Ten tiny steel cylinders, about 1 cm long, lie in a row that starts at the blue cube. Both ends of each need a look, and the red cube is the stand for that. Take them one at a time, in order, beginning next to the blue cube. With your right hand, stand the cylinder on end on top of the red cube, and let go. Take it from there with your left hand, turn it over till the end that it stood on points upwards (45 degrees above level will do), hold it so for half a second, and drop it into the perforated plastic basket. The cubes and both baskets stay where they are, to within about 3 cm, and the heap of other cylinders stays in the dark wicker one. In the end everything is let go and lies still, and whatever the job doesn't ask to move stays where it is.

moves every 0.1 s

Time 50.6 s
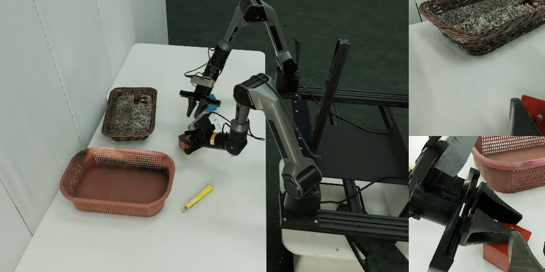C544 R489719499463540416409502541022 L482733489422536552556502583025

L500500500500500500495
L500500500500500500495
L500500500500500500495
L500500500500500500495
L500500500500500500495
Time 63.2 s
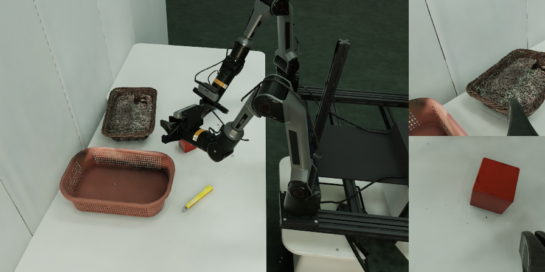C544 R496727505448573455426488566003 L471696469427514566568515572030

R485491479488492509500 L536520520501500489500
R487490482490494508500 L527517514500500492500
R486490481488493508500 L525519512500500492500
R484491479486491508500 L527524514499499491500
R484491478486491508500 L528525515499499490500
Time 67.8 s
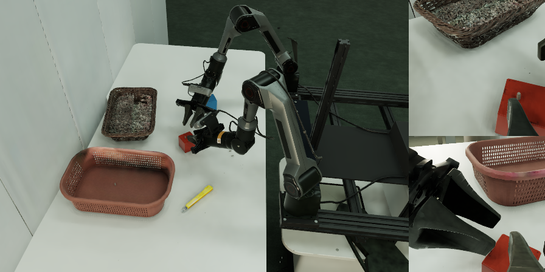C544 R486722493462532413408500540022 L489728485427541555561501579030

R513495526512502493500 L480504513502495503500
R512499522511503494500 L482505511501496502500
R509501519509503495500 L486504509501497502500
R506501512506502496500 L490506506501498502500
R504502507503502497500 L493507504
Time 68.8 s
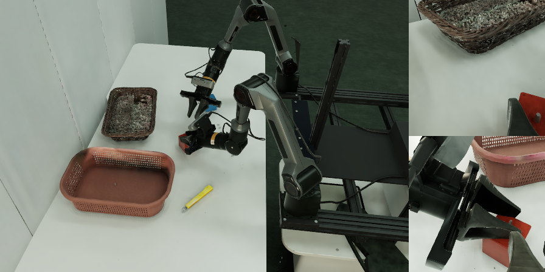C544 R490720500463542417409500540022 L482733489423537552556502583030

R499494496497500500500 L498499501
R499497498 L499499502
L499499501
L499499501
hold
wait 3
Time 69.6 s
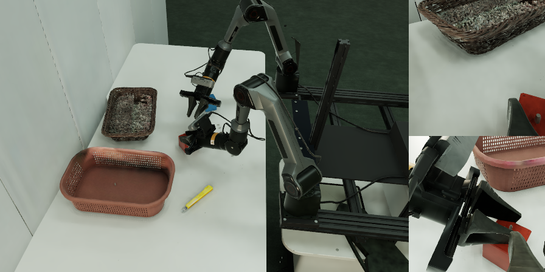C544 R490719499463541416409500540022 L482733489423536552556502583030

hold
hold
hold
hold
L500500500500500500495
L500500500500500500495
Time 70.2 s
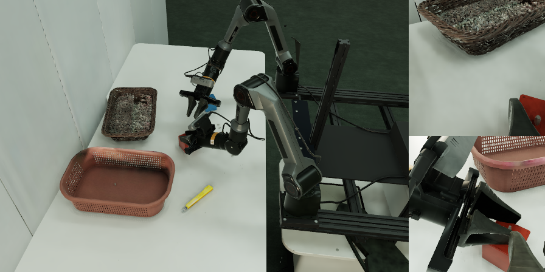C544 R489719499463541416409501541022 L482733489422536552556502583027

L500500500500500500495
L500500500500500500495
L500500500500500500495
L500500500500500500495
L500500500500500500495
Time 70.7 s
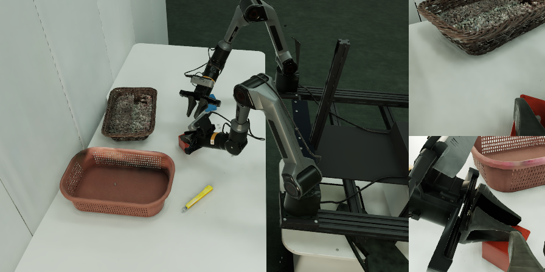C544 R489719499463541416409501541022 L482733489422536552556502583018

L500500500500500500495
L500500500500500500495
L500500500500500500495
L500500500500500500495
L500500500500500500495
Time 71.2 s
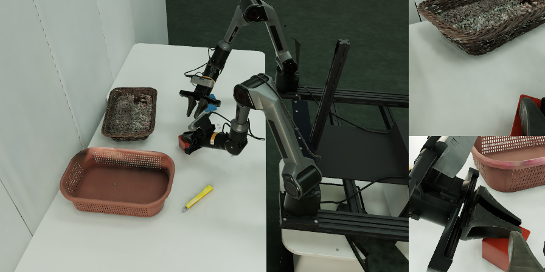C544 R489719499463541416409501541022 L482733489422536552556502583007

L500500500500500500495
L500500500500500500495
hold
hold
hold
L500500500500500500508
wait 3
R505499504504505499495 L496486497497504506500
R511497508509511497495 L493471495494508511500
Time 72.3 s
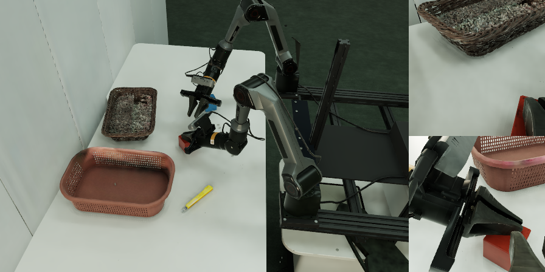C544 R491718500461542418410502544019 L481732489422535553557504582004

R510498508510511498495 L493470495494508512500
R510500510512512497500 L489468489494509513500
R511502512513512496500 L485470484493509513500
R512503512513511496500 L484472482492509512500
R513505513512511495500 L481473480492509512500
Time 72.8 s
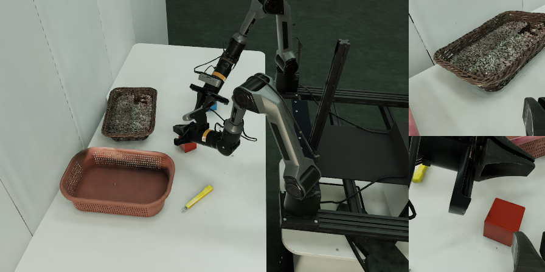C544 R496717503452555432418498557016 L474718485423525559564521574004

R514506513512511495500 L479476478492510511500
R515507514512512494500 L477479475492510511500
R510506511510509495500 L484485483493508508500
R510507511510508495500 L482485484494507508500
R512508511510508494500 L478485481494507509500
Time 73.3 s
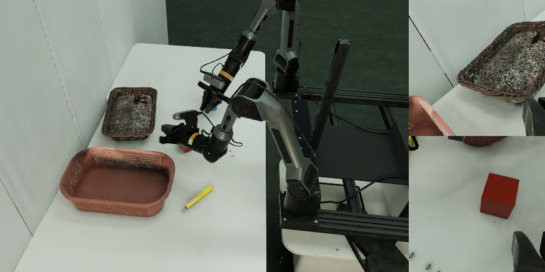C544 R501719507448567447427496568016 L465711476427520566568535565004

R515509512511509492500 L473483476493508510500
R512508510509507494500 L479486480494506508500
R511509511509507493500 L479488480494506507500
R512510511509507492500 L476488478494506507500
R514511511510508490500 L472487474494507508500
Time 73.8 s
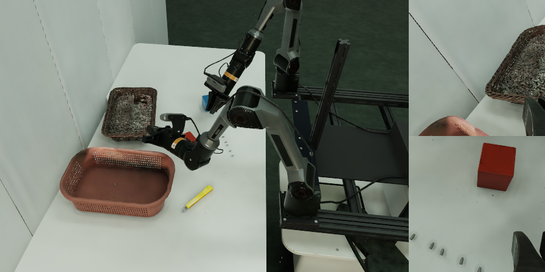C544 R506723511451577461434496575016 L454704468431514571567549556004

R510508509508506492500 L479493479495505505500
R508507508507506492500 L479497478495505504500
R507506507507507492500 L476498476495506505500
R508507507507508490500 L471496473494507506500
R506506506506507492500 L478497477495504504500
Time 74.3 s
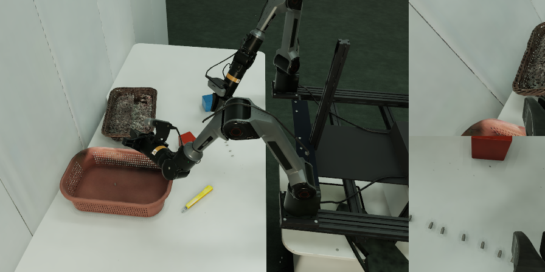C544 R511726514457586472442497581016 L442700458436511576565559547004

R506507505506507491500 L478495478496505505500
R506510505507507490500 L475495476496506506500
R507512506507508488500 L472494473495507507500
R506510506506506490500 L479496476496504505500
R508512506507508487500 L479497477496505505500
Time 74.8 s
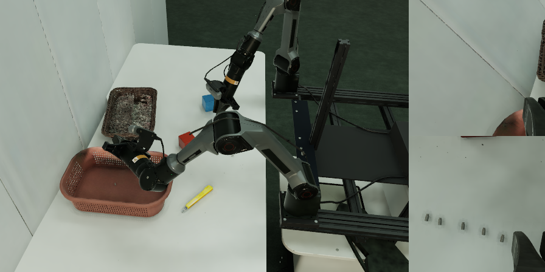C544 R513730516467593482451499587016 L431698449440509580562569538004

R509515506508510484500 L476497476496506506500
R510518507509512480500 L479498480496505505500
R510519507509513479500 L485499482497503503500
R509517507508512480500 L493501489486503520500
R508515506507512481500 L498501495473504538500
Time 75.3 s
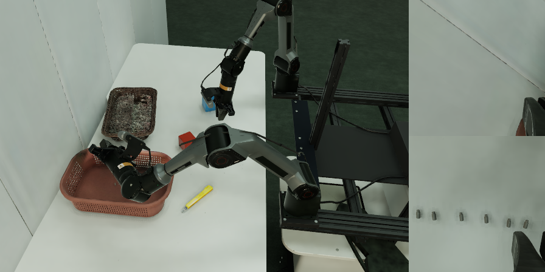C544 R516736517488599495467501594016 L424697443445508583551582527004

R506513506505511482500 L500501497464504553500
R505512506504510484500 L500501497460504559500
R504510505504508486500 L499501496459504561500
R504509505503507487500 L499500496459504561500
R503507504503505489500 L499500496460504560500
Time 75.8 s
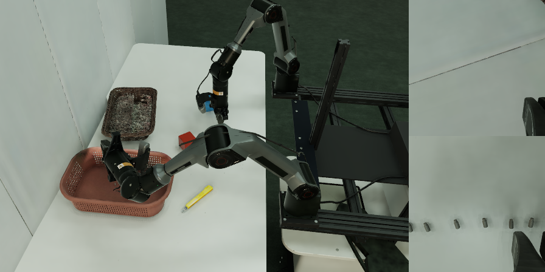C544 R517741518505600499481502598016 L424697443446508584472592473004

R503506504502504490500 L499500496460504560500
R503503503502503493500 L499500496459504561500
R503502503502501494500 L499500497459504561500
R499508507503500496500 L499499497472502541500
R495514510504499497500 L499499497485501521500
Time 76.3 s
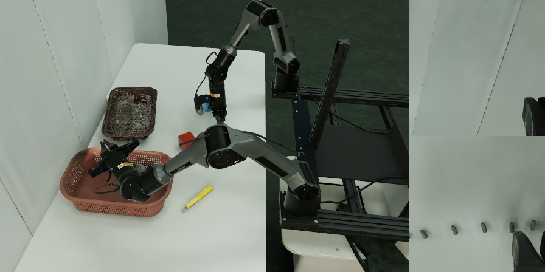C544 R517743518512599500485502599016 L424697443446509584421528446004

R496512509504499498500 L500499497495500507500
R496505505 L500499497498499502500
R497499501501498500500 L500499497
R497500500 L500499497
R497502500 L500499497
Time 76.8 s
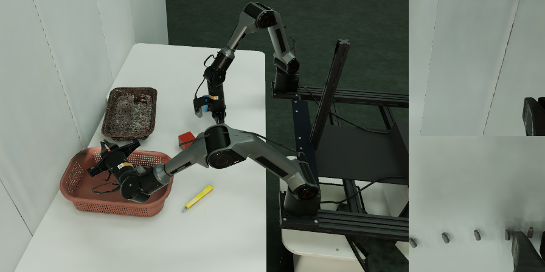C544 R517745520513599501485501599016 L424697443446509584420524446004

R497504501 L500499497
R497507501 L500499497
R497509501 L499499497
R498509501 L499500497
R498508501 L499500498
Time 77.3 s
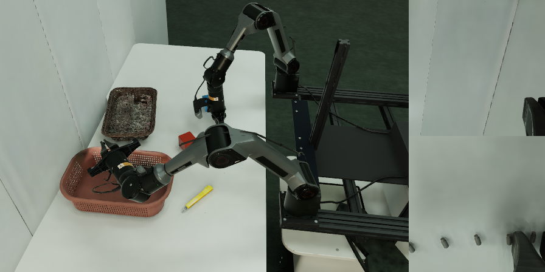C544 R517747519513599501485501599016 L424696442446509584420524445004

R497504501 L499500498
R497501501 L499501498
R498499501 L499501498
R498500501
R498500501
R498500501
R498500501
R497500501
R498500501
hold
R500500502
R500500502
R500501502
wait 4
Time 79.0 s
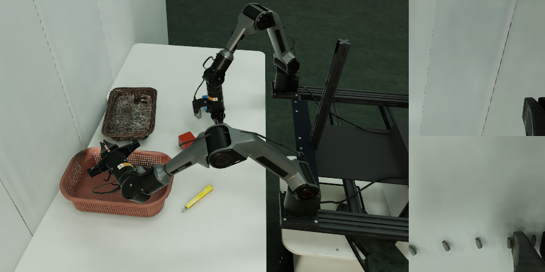C544 R516747519513599501485501599016 L424696442445509583420523445004

R500500501500500500495 L500500501500500500527
R500500500500500500495 L500500500500500500527
R500501500500500500495 L500500500500500500515
R500501500500500500495
R501502500500500500495
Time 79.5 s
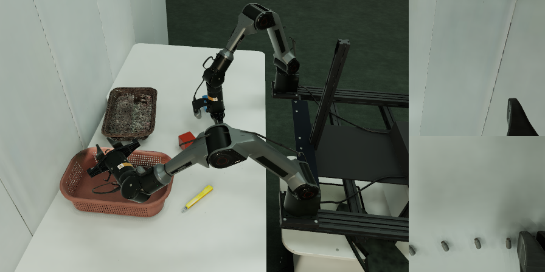C544 R516747519513599501484501599005 L424696442445509583420523445030

R501502500500500500495
R501502500 L500500501513499480500
R502503500 L500500500526497460500
R502500500 L500500500536496445500
R502497499 L499499500540495440500
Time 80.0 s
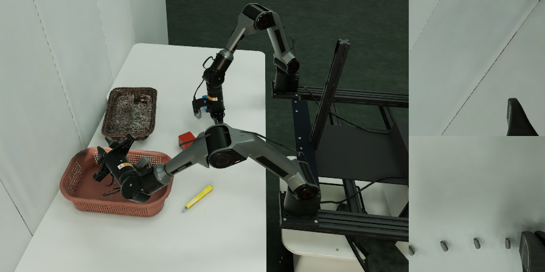C544 R516747519513599502484500599003 L424697442446509583441567454030

R500488498498497506508 L499499500541495439500
R498479497496493512500 L499499500541495439500
R494476495494490518500 L499499500541495439500
R492477492493487521500 L499500500541495439500
R491479490493486521500 L499500500541495438500
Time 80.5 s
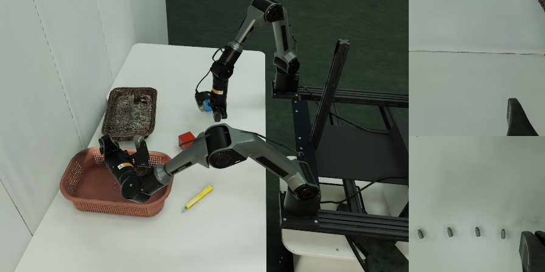C544 R513740519495600496474502596003 L424697442445509583521598503030

R490480489493485521500 L499500500542495438500
R489480487492485521500 L502496502536493455500
R487480485492485522500 L506492504529490471500
R485480483491485521500 L514488509523488481500
R484480481490486521500 L520486514521488484500
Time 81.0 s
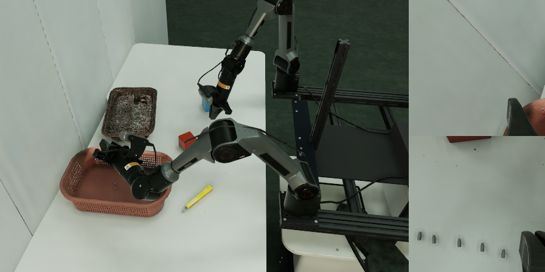C544 R508733514469593482454501589003 L428696442437505578561565545030

R484481480490486520500 L527487520519489485500
R483482481490487518500 L532490522517490485500
R487485484492490514500 L527493519513492488500
R487487485492491512500 L528496519511494490500
R487488486492491512500 L530498520510495490500
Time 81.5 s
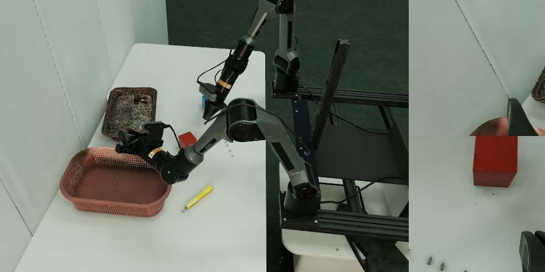C544 R501728507454582466439499579003 L441692451429504570565543563030

R486489486492491512500 L534499522510495489500
R491494489494494508500 L525499517507496492500
R491496489493494507500 L526501516506497493500
R490496487493493508500 L529503518506497492500
R488495485491491509500 L534505521506497490500
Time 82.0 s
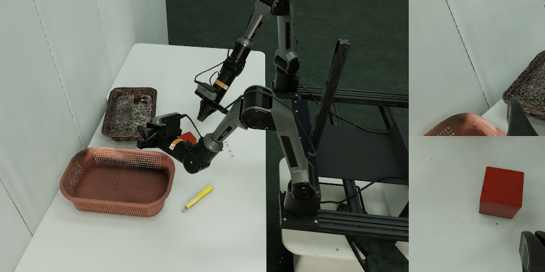C544 R496726502449572454431498573003 L454693458426508567566529569030

R490495487493493507500 L526503518505498493500
R489494487492493508500 L526505517504498493500
R487493485491493508500 L529508518504499492500
R484493483489491510500 L534510521504499491500
R487493486491493508500 L526508516503499493500
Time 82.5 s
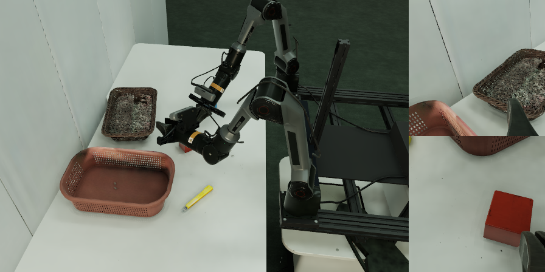C544 R492726497448562441424498565003 L467696466427513567568518571030

R489494486491493508500 L525510516502499493500
R489494486490492507500 L527513518502499492500
R487495485489491508500 L532517521502500491500
R490495488491493506500 L525513515501500493500
R492495489491493506500 L523516514500499493500
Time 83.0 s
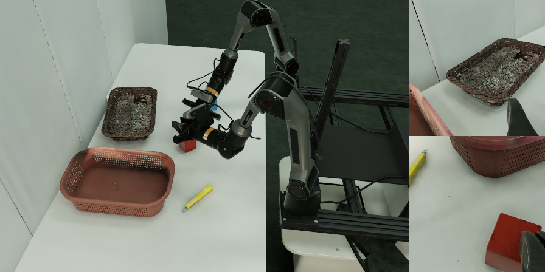C544 R488726492450551430418499557003 L479701473429520567570510571030

R493496489490493506500 L524520516500499492500
R492497489489492506500 L528525519499499490500
R494496492492495505500 L520520512499499492500
R495496492492495505500 L517526510497498492500
R495497492491494505500 L517533511496498491500
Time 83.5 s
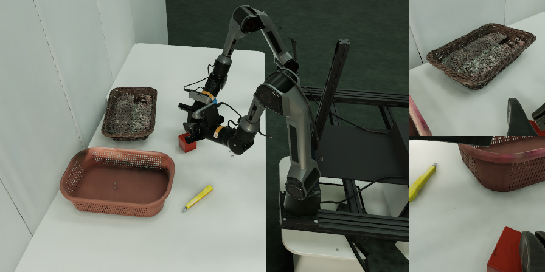C544 R485727489454540421413500550003 L488708479430528566569504572030

R495497493491494504500 L516532511496498491500
R496498494491494504500 L513534509496497492500
R497498494491495504500 L510533506496496493500
R498497495492496503500 L507527505496496494500
R498496496493497503500 L503521504497496496500
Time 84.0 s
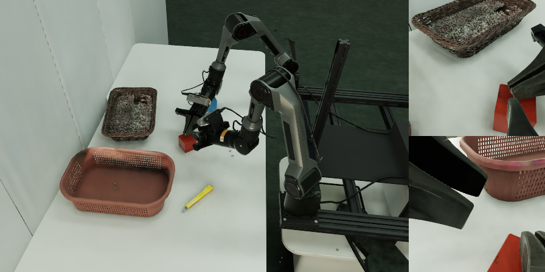C544 R484729486459531414410502544003 L493721481432540561567501574030

R498496497494497503500 L500518505498497497500
R498496498495497503500 L499516505498497498500
R499496498496498502500 L499512504
R499495499496498502500 L500510504499498499500
R499498500497499502500 L499506504
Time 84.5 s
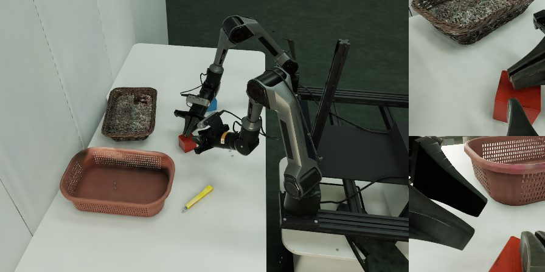C544 R484730486461526412409502541003 L494726481431544557564501577030

R500501501497500501500 L499504504
R500503502 L499502504
L500502504
R499499501 L500502503
R499499501 L500502504
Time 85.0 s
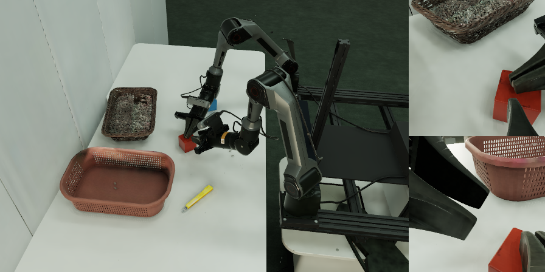C544 R485732486462526411409502540003 L493726481431544557564501577030

R499498501 L499502503
R499498501 L499502503
R499498501 L499502503
R499498501 L499502503
R499498501 L499502503
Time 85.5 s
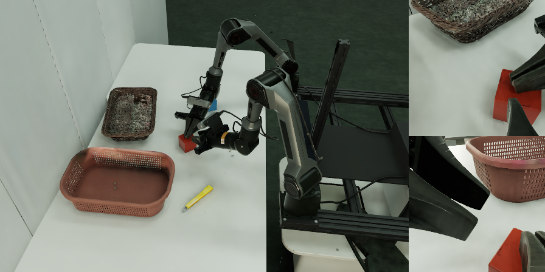C544 R485732486462525411408502540003 L493726481431544557564501577030

R499498501 L500501503
R499499500 L500499503
L500498502
hold
hold
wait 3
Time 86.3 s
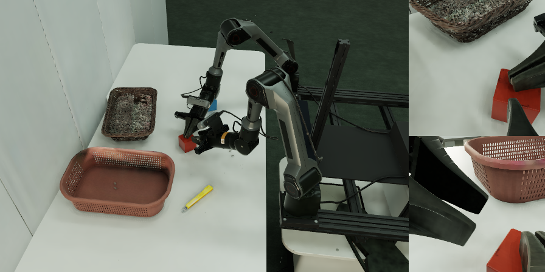C544 R484732487461524411409502541003 L494727482431544557564501577030

R500497500500499500519
R500494500500499500519
R500489500501500500511
R500483501502500500500
R506479512506500497500 L491501505501498501500
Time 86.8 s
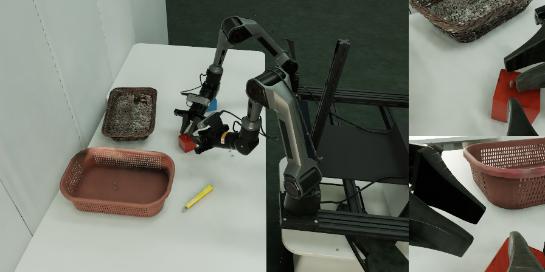C544 R484728487460524411409501541022 L493727482430544557564501577030

R512479523510499495500 L482502511503496503500
R515481529512499494500 L479503513503495504500
R514488530513501494500 L479505512502495503500
R513495526513502494500 L482507511502495502500
R511500523512502494500 L484508509501496502500
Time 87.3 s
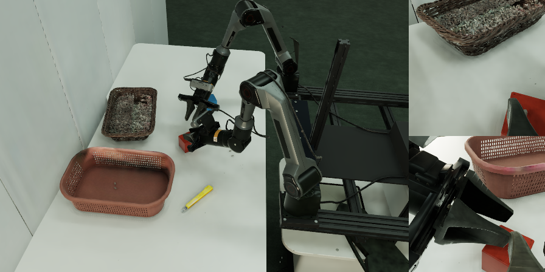C544 R488720497462537416409500542022 L485729488425539554559501581030

R509502520510502495500 L488507507501497501500
R506502513507501497500 L491508505501498501500
R504503507505500498500 L494508503501498501500
R502502504503500498500 L497508502
R501500502501500499500 L498506501
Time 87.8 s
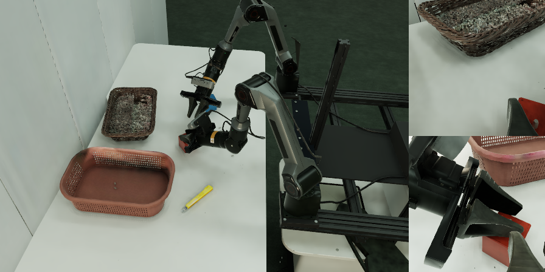C544 R490720500463543418409501542022 L482732489423537552556502583030

R500497499499499500500 L499504500
R499494497497499501500 L499503500501500501500
R498493496496498501500 L500503500
R498495497
R498498499
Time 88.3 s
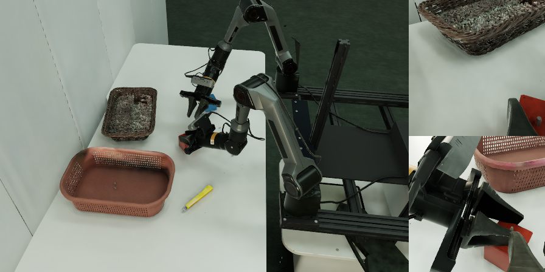C544 R490719499463540416409501540022 L482733489422536552556502583030

hold
hold
hold
hold
hold
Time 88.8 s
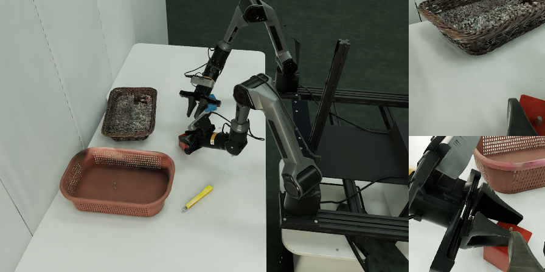C544 R489718499464540416408501540022 L482733489422536552556502583030

hold
hold
L500500500500500500495
L500500500500500500495
L500500500500500500495
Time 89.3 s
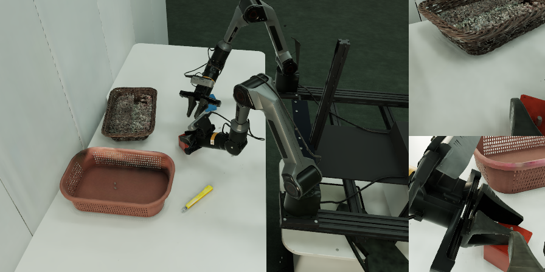C544 R490719499464540416408502540022 L482733489422536552556502583025

L500500500500500500495
L500500500500500500495
L500500500500500500495
L500500500500500500495
L500500500500500500495
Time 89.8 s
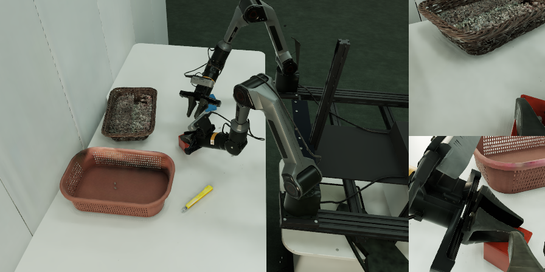C544 R490719499464540416408502540022 L482733489422536552556502583016

L500500500500500500495
L500500500500500500495
L500500500500500500495
L500500500500500500495
L500500500500500500495
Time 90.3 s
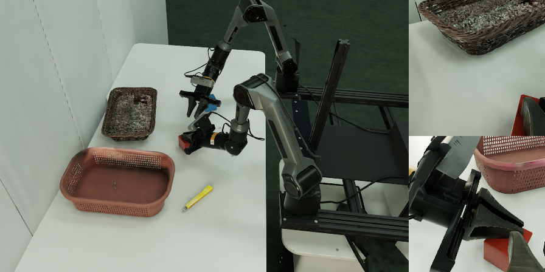C544 R490719499464540416408502540022 L482733489422536552556502583005

L500500500500500500495
hold
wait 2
R506498503506506499500 L496485497497504506508
R512497506511511498500 L493471494494508511500
R512498507511511498500 L493470494493508512500
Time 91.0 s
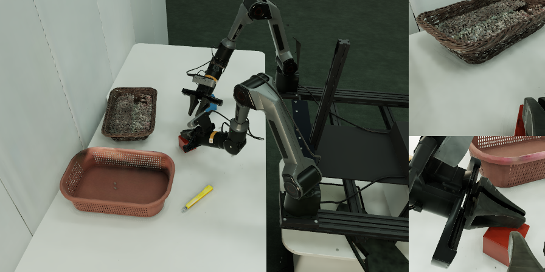C544 R491718500459546421411500546022 L480729489423533555560507580004

R514499507512511498500 L488468488492508513500
R516501509513512497500 L484470483492509514500
R517501509513511497500 L482472481492509513500
R517504510513511496500 L480475478492509512500
R518505510512510495500 L478476477492509512500
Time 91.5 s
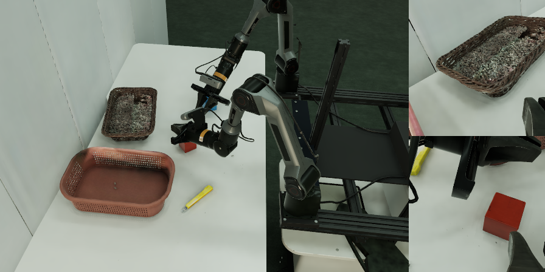C544 R497718503451559436419495558022 L472717483425524561566523572004

R519506510513510494500 L476477475491509512500
R515505508509508496500 L483484481492506509500
R515507509509508495500 L480485482493506509500
R517508509510508493500 L476485479493507509500
R520510510511508492500 L471483475492508510500
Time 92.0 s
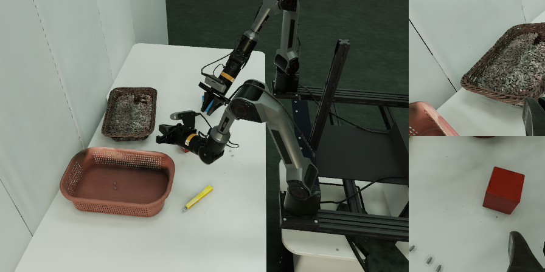C544 R503720506449571451425492566022 L463710475428518567568538562004

R516508508509506493500 L478486479494505508500
R516509508508506492500 L478488479494505507500
R516510508509507491500 L475488476494505508500
R517511508509508490500 L471487472494506509500
R512507507507507493500 L477493477495505506500
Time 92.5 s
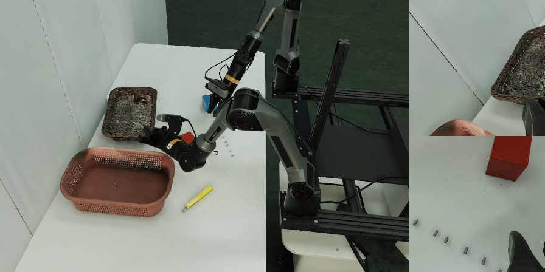C544 R509725509455582465430492571022 L451703466432513572567550554004

R510506506506507492500 L477496477494505505500
R510506505507507491500 L474495475494505506500
R512508505508508489500 L471494472494506507500
R511508504507505491500 L477496476495503505500
R512511504507505490500 L477496476495504506500
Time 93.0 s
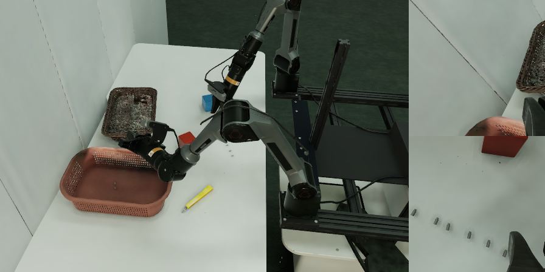C544 R512727511461589476437493577022 L441700456437511577566560545004

R512512505507506489500 L474495475495505507500
R512513505507507487500 L470493472495506508500
R511511504506505490500 L477495476496504506500
R512513504507507487500 L477496476496504506500
R513516504508509483500 L475496475496505507500
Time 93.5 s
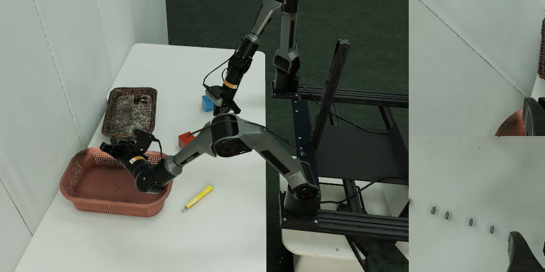C544 R514732513473595487444495583022 L430698448442509581562570536004

R513518504509512480500 L478496478496504506500
R514519504509513478500 L484498481497503504500
R512518505508512479500 L492499488485503521500
R512516505506511480500 L496500494473503540500
R510513505505510483500 L498500496464504555500
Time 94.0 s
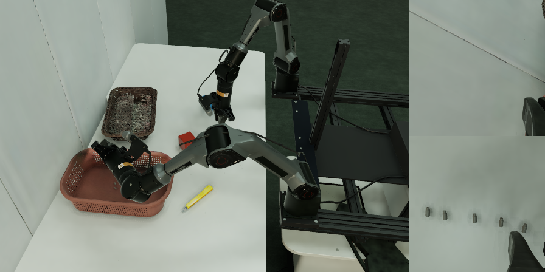C544 R516739513496600499459500591022 L425697443445509583540590517004

R509511504504509485500 L498500496460504560500
R508508503503507487500 L498500496460504561500
R507506503502506489500 L498500495460504561500
R507504502502504491500 L498499495460503562500
R507503502502502493500 L498500495459503562500
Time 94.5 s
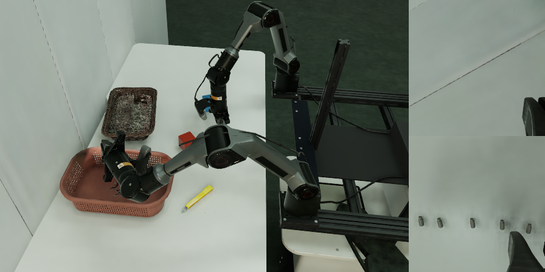C544 R517742514509600502468501595022 L424697443446509584457583464004

R502508505502501495500 L498500495459503562500
R499513508503500497500 L498499495461503559500
R499512507503499497500 L499499495473502541500
R501505502501499499500 L499499496485500522500
R501499498 L499499496494499509500
